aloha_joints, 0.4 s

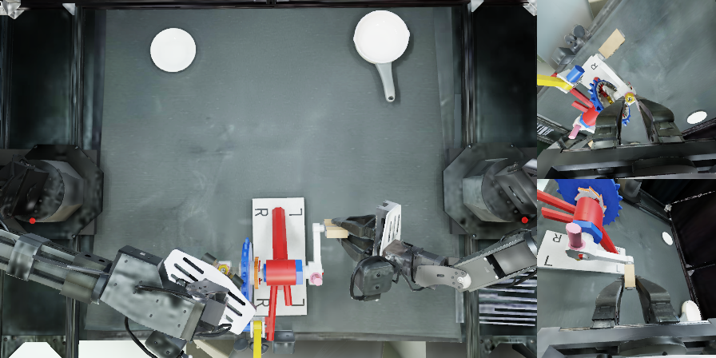R joints 34 -15 51 -75 43 77, -70 -122 142, 27 77 -58, 90 1 43, 16. L joints -21 9 -3 0 83 104, -144 85 175, 1 0 -100, 60 80 0, 18. Camera -21 -3 832, 6 1 -100, 0 -100 -1
[-0.370, 0.165, -0.060, 0.000, 1.441, 1.816, 0.29, 0.599, -0.253, 0.890, -1.311, 0.757, 1.346, 0.26]

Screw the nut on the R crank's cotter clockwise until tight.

[-0.367, 0.171, -0.062, -0.001, 1.442, 1.861, 0.00, 0.599, -0.253, 0.890, -1.310, 0.758, 1.346, 0.24]
